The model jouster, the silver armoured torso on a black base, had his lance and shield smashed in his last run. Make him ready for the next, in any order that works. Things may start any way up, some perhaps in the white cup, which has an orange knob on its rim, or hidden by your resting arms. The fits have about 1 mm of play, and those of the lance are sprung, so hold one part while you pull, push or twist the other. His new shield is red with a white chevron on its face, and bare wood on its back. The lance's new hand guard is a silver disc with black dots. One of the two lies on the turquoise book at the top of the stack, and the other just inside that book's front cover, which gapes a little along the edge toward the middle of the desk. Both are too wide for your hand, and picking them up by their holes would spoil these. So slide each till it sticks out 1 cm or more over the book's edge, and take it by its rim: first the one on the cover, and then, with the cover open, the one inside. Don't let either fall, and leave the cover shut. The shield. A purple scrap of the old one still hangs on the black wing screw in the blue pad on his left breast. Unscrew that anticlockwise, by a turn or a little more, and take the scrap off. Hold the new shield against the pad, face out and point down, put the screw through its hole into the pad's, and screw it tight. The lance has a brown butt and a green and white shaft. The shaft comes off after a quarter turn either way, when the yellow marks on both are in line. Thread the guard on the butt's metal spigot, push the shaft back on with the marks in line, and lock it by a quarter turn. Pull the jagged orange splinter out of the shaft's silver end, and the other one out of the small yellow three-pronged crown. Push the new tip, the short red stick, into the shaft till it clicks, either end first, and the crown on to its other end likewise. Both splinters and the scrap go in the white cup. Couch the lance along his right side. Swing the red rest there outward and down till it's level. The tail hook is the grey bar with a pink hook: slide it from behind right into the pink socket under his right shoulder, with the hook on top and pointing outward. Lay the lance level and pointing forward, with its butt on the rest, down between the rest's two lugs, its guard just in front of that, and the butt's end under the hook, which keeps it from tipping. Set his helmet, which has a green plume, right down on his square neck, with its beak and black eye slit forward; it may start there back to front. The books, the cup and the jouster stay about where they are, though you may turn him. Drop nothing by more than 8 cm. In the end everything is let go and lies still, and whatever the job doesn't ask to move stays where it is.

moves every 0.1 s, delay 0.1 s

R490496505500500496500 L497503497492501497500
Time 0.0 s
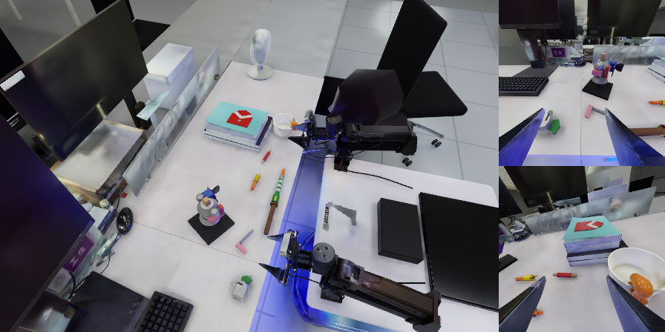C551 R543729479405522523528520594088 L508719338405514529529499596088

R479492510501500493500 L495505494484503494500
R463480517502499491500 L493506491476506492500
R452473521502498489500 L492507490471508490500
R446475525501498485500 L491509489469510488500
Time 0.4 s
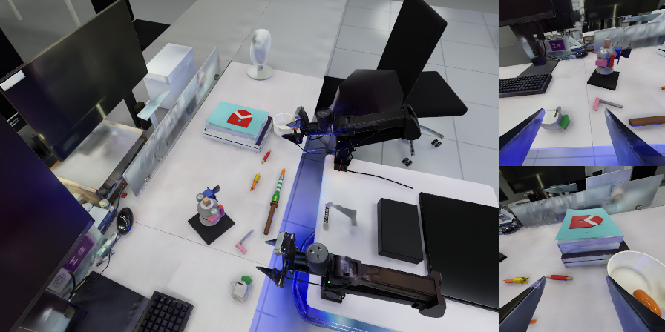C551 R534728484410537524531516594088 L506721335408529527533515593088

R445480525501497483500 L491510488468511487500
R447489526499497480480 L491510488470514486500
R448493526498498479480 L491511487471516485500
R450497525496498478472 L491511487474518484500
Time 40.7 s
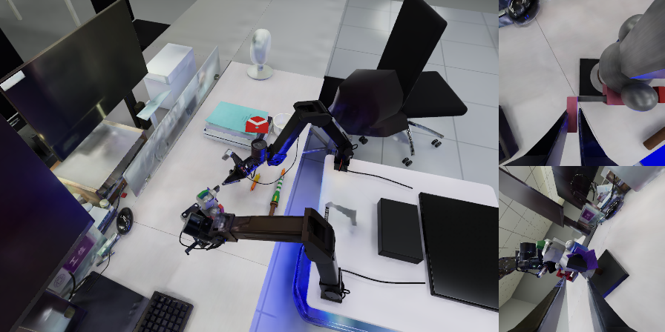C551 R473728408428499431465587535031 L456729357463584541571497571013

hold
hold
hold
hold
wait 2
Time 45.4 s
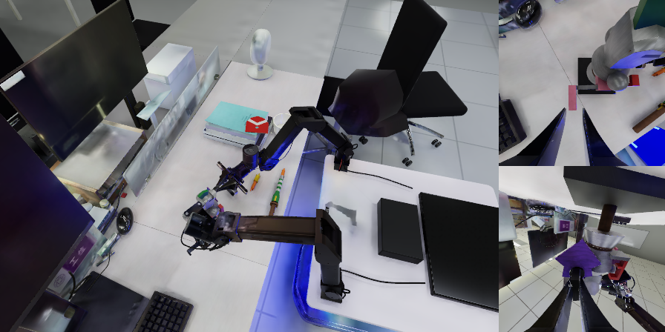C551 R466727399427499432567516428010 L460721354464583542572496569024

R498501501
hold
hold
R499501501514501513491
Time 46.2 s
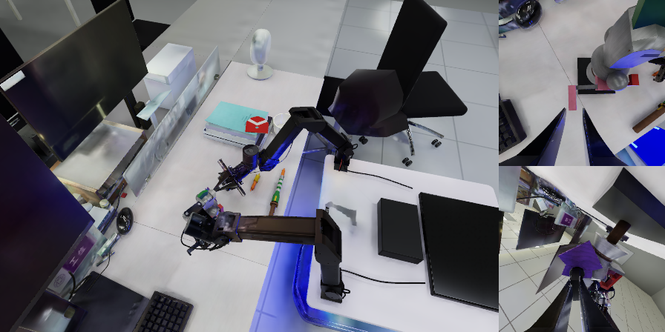C551 R465727399427498432554558439010 L460721354464583542572496569024

R501501501542501539491
R501501501542501539491
R501500501542501539491
R501500501542501539491
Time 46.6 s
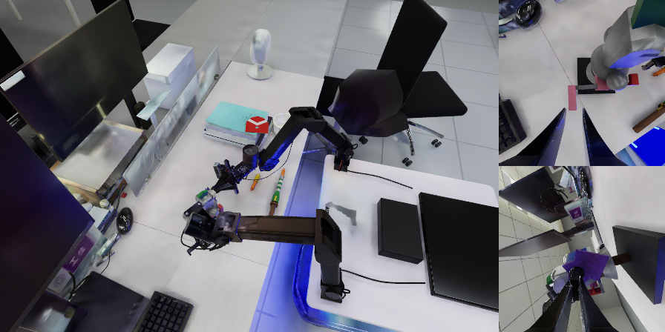C551 R465728400427498432516597480010 L460721354464583542572496569024

R501500502542501539491
R501500502543501539491
R502500501542501539491
R502499502542501539491
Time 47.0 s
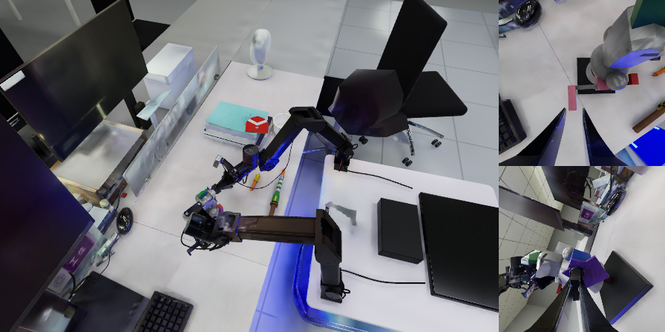C551 R465728401428498431469590529010 L460721354464583542572496569024

R502499502542501539491
R502499501542501539491
R502499501542501539491
R502499501542501539491
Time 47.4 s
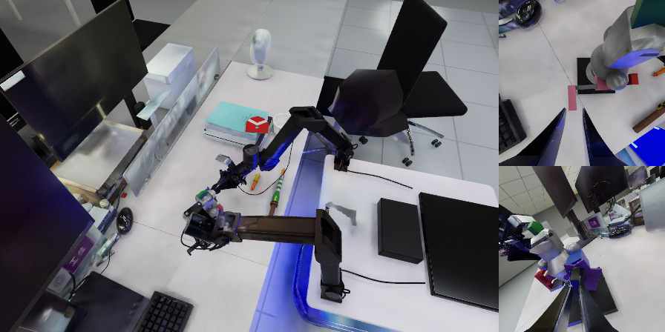C551 R464727401428499430436542565010 L460721354464583542572496569024

R502498501542501539491
R502498501542501539491
R502498501542501539491
R503498500542500539491
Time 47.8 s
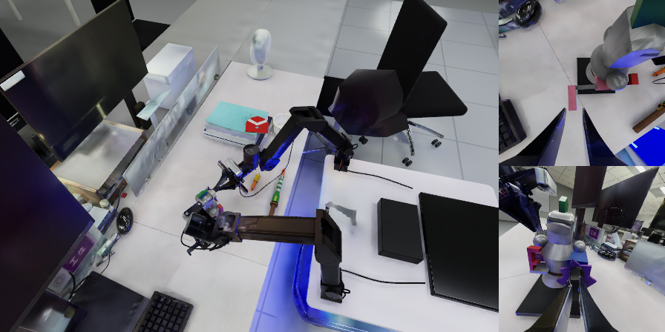C551 R465727401428500431432482571010 L460721354464583542572496569024

R503498500542500539491
R503499500542500539491
R503499500542500539491
R503499500542500539491
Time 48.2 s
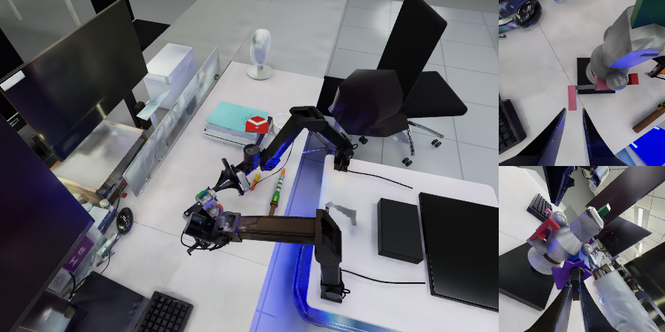C551 R465726401427501431461417540010 L460721354464583542572496569024

R503499500542500538491
R503499499527500525540
R503500499513499511540
R504499498503497503540
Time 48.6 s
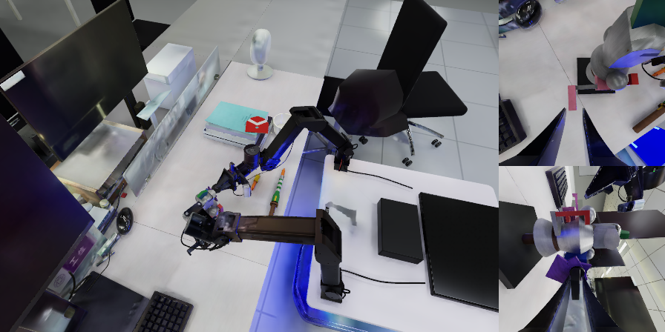C551 R465726402426501433496400502017 L460721354464583542572496569024

R506498496501496501524
R506498495500496500511
R506498495500496500500
R505497496500496500500
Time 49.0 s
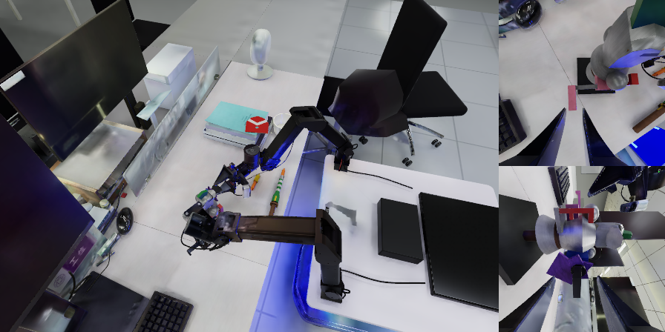C551 R465727402425502434498400499061 L460721354464583542572496569024

R505497496500496500500
R505497495500496501500
R506496495500496501500
R505496496500496501500
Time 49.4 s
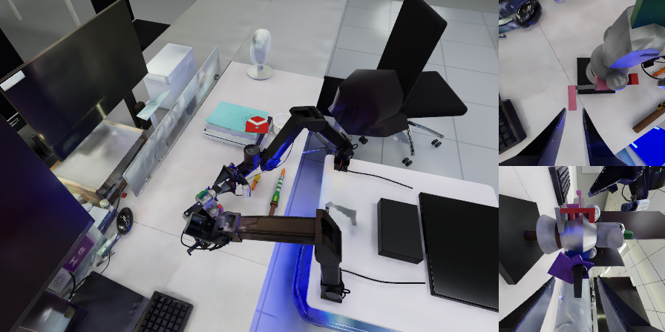C551 R465727402425502434498400499061 L460721354464583542572496569024

R505496496500496501500
R506496495500496501500
R506496495500496501500
R505496495500496501500
R505495496499496501500
R505496496499496501500
R505495495499496501500
R506495495499495501500
R505495495499495501500
R506495495499495501500
R506495495499495501500
R506496494499495501500
R506496494499495501500
R506496495499496501500
R506496495500496500500
R505496495500496500500
R505496495500496500500
R505495496499496501500
R505495496499496501500
R505494495499495501500
R506494495499495501500
R506494495499495501500
R506495494499495501500
R506495494499495501500
R506494495499495501500
R506494495499495501500
R506495494499495501500
R506494494499495501500
R506494495499496501500
R506494495499496501500
R505495495483495486500
R505494495466495471500
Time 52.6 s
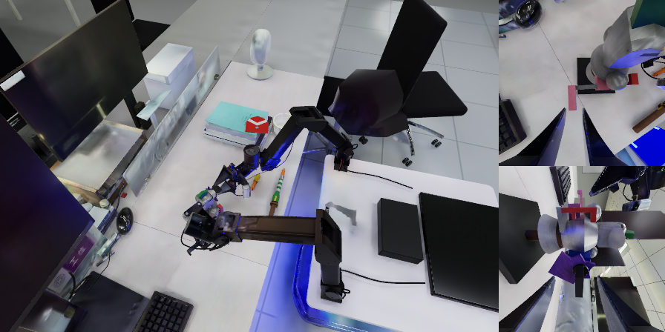C551 R465727402425503434497400499061 L460721354464583542572496569024

R506494495455495462500
R506494495452494459500
R505494495452495458500
R506494495452494458500
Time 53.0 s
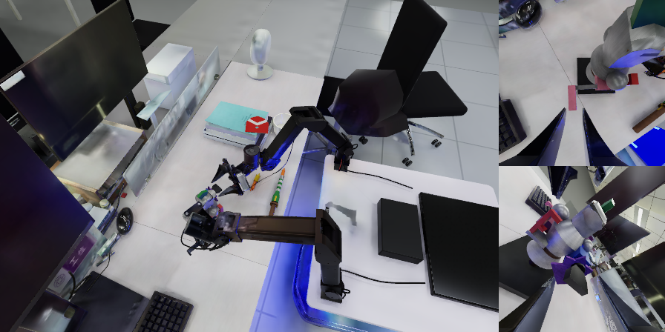C551 R464728403425502433455425548061 L460721354464583542572496569024

R505494495452494458500
R505493495452494458500
R506494495452495458500
R506495494452494458500
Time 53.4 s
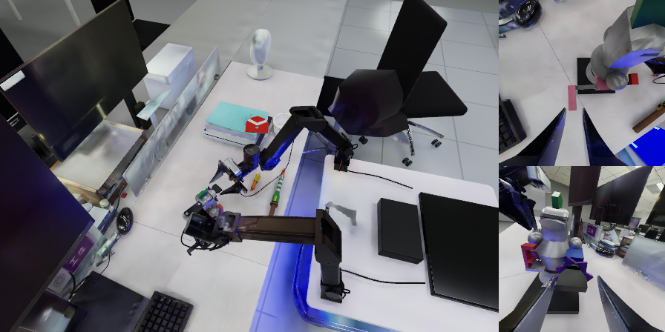C551 R464728403426501433433494574061 L460721354464583542572496569024

R506494495452495458500
R506494495452494458500
R506495495452494458500
R505495495452494458500
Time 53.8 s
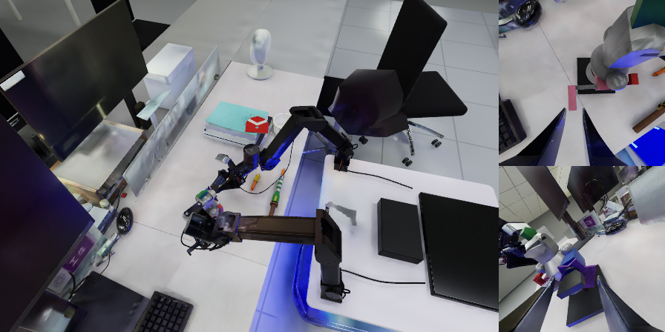C551 R464729403426500433446559560061 L460721354464583542572496569024

R505494495452495458500
R506495495452494458500
R506496495469495474474
R506496495486495489474
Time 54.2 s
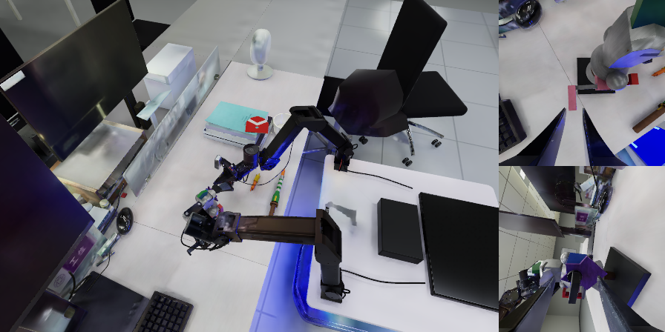C551 R464729403425499434493600506056 L460721354464583542572496569024

R505496495496495498484
R506497495499496500500
R506496495500496501500
R505497495500496501500
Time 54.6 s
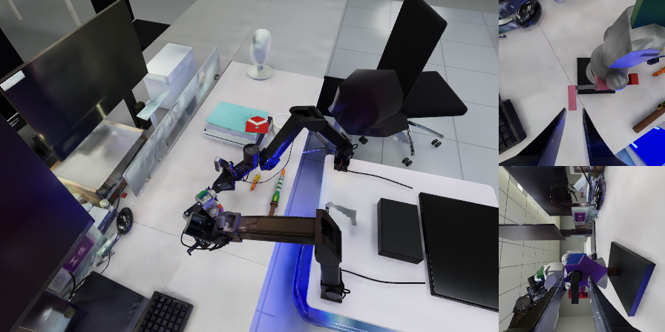C551 R464729403425499434500600498036 L460721354464583542572496569024

R505497495500496501500
R505496495500496501484
R505496496500496501484
R505497496500496501491
R505497495500495501500
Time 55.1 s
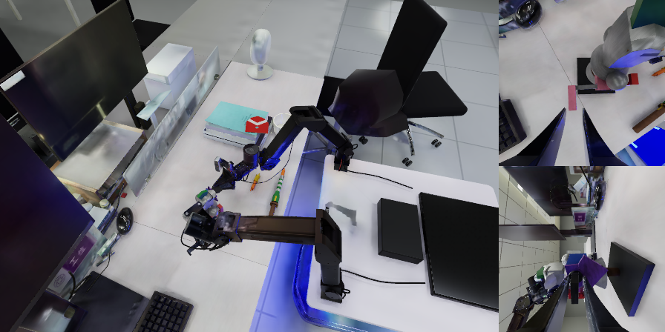C551 R464729403425499434500600498021 L460721354464583542572496569024

R506496495500495501500
R506497495500495501500
R506497495500495501479
R506497495500495501479
R506499495500496500491
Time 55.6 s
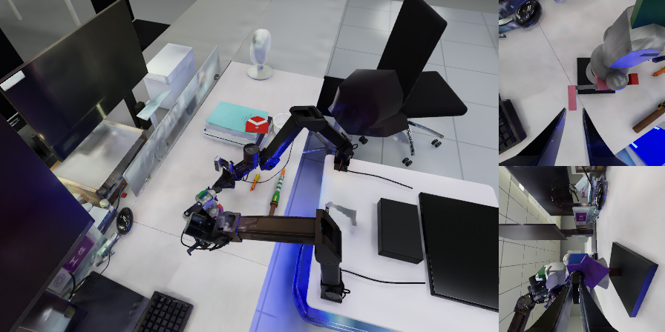C551 R464728403425498434499600498010 L460721354464583542572496569024

R506500495500496500491
R505500495500496500491
R505500496500496500491
R505500496500496500491
R505500495500496500491
R505500495500496500491
R505500495500496500491
R505500496500496500491
R505500496500496500491
R504500496500497500491
R504500497
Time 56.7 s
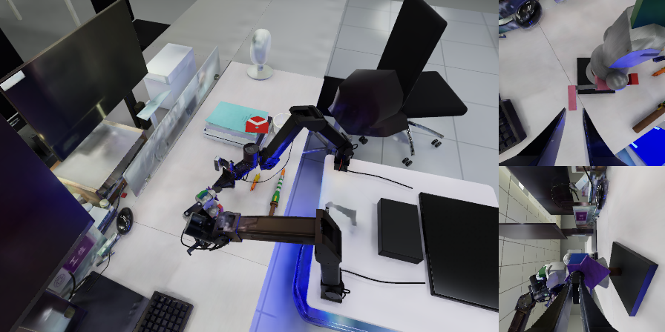C551 R464728403425498433499600498009 L460721354464583542572496569024

R503500498
R503500498
R503500498
R503500498
R503500497
R503500497
R503500498
R503500498
R502500497
R502500497
R502500497
R502500497
R502500497
R502500498
R502500497
R502500497
R502500498
R502500498
R503500497514499513491
R503500498528499525491
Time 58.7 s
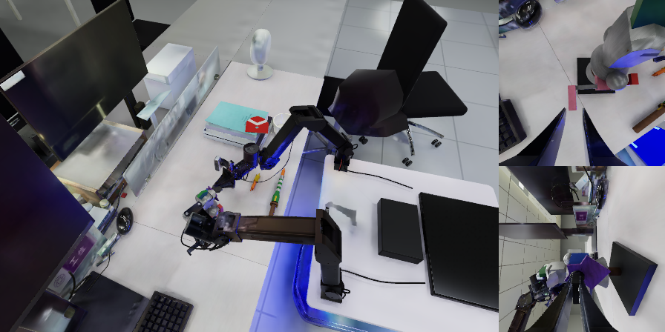C551 R465728403426497433497600500010 L460721354464583542572496569024

R503500498537500534491
R503501498540500535491
R503502498540500536491
R502503498540500535491
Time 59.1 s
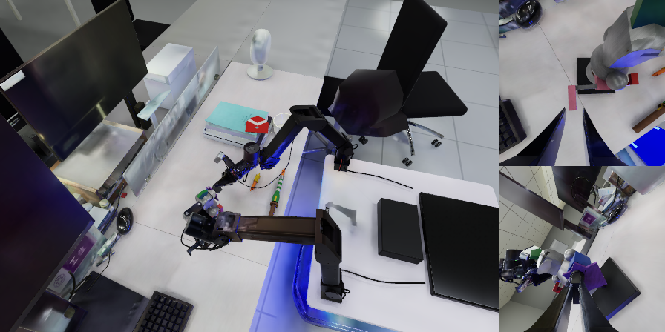C551 R465726403427497432460583539010 L460721354464583542572496569024

R502504499540501536491
R502505500540501535491
R501505500540502535491
R501506500541502535491
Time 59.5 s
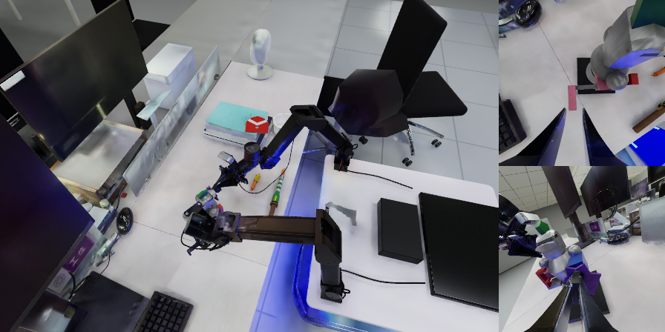C551 R465725403429497430433531567010 L460721354464583542572496569024

R500506501540503535491
R500506502540503535491
R499506503540504535491
R499506504540504535491
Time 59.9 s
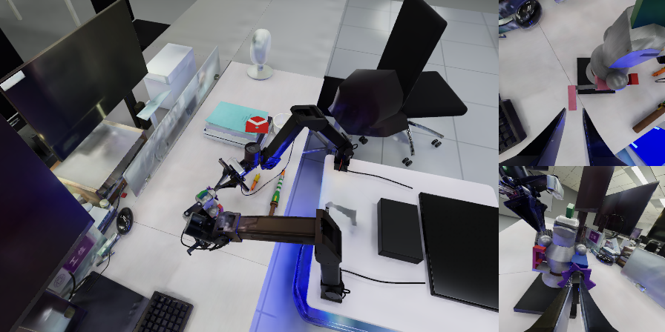C551 R466724402430498429434465566010 L460721354464583542572496569024

R499505504540504535491
R498505504539504535491
R498505503539504535491
R498503504539504535491
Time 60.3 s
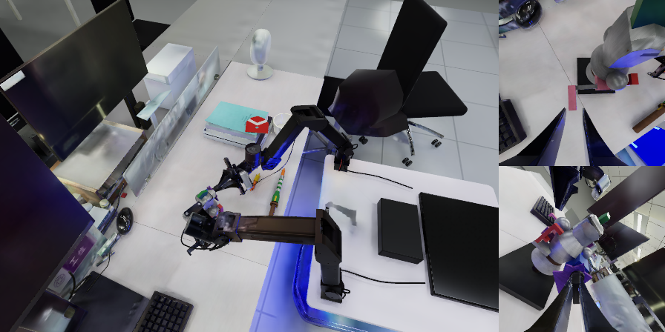C551 R467725401429500429463415537010 L460721354464583542572496569024

R497502504539504536491
R497502504539504536491
R497501504525503524491
R497499504511503511491
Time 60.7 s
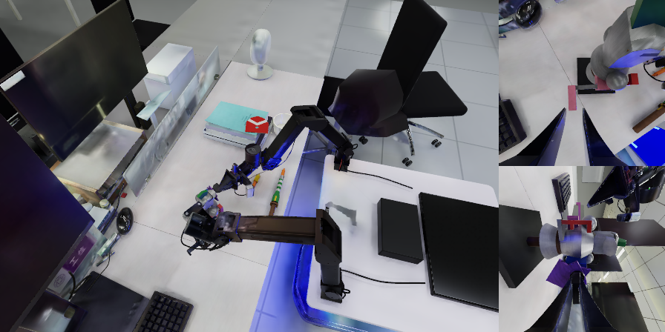C551 R468726400429502430504400494010 L460721354464583542572496569024

R498498505503503504491
R499499506501503501491
R500499507
R500499508
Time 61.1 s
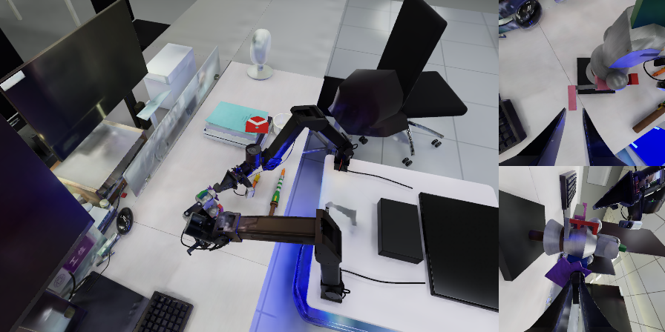C551 R468726401428502430510401488010 L460721354464583542572496569024

R501499509
R502499509
R500499508
R498498506
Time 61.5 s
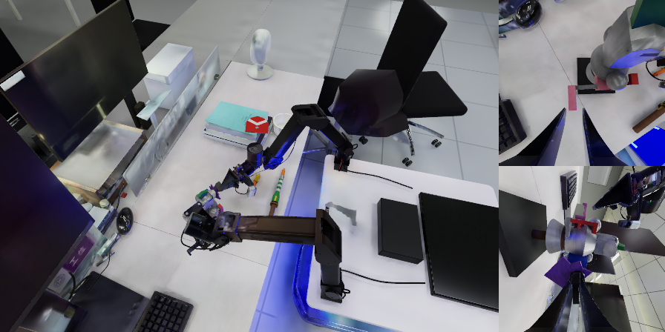C551 R470726402428502430510401488010 L460721354464583542572496569024

R498498505
R498499505
R498499505
R497498504
R497499504
R497499504
R497498504
R498499504
R498499504
R497498504
R497499504
R497499504
R497498504
R498499504
R497499504
R497499504
R497499504
R497499504
R497498504
R498499504
R498499504
R498499504
R498499503
R498499503
R498499503
R506500510 L509499508502508500500
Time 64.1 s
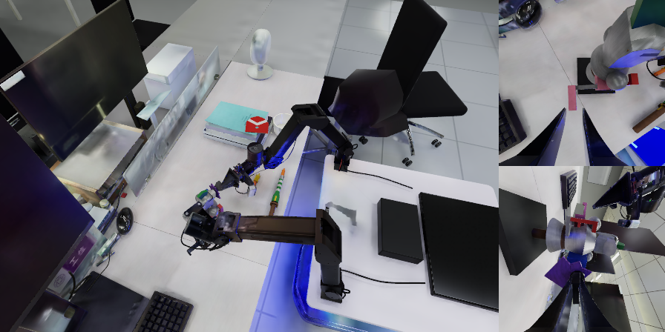C551 R470726403428502431510401488010 L460721354464583542572496569024

R513500517 L518498515505515501500
R523497512500495501491 L532496525509525501500
R530493503500489501491 L539495531511532502500
R544485487499478503491 L544494535513535502500
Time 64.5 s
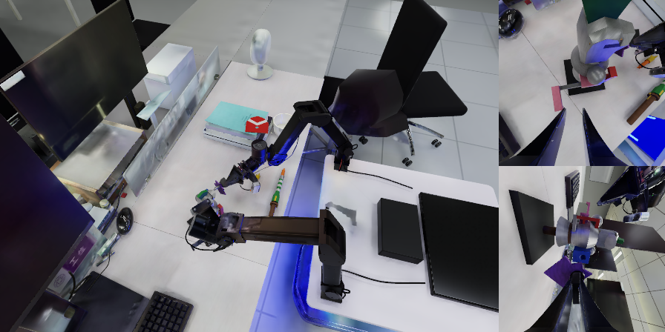C551 R475728408428504430507401487010 L467720359473580554584492554024

R553482478499472503491 L545494536514535503500
R553483476499472503491 L546493535516534503520
R549485478499474502491 L546492535518533504520
R539489483500480501491 L544492532518529504528
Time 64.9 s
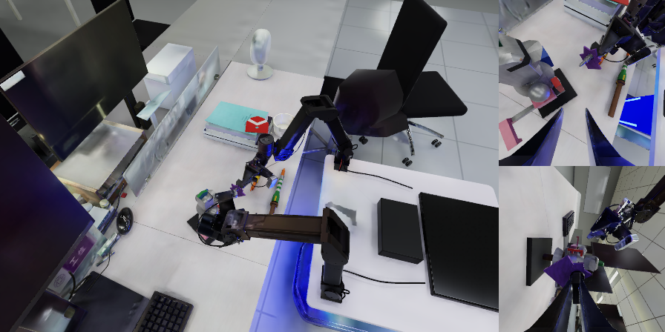C551 R492723403452503412512401491010 L483718371497568573599490514037

R533491486500483501491 L541492530518526504517
R523495490500488500491 L532492524515520503518
R517496492500491500491 L526493519513516502510
R510498495500495500491 L519495513510512501510
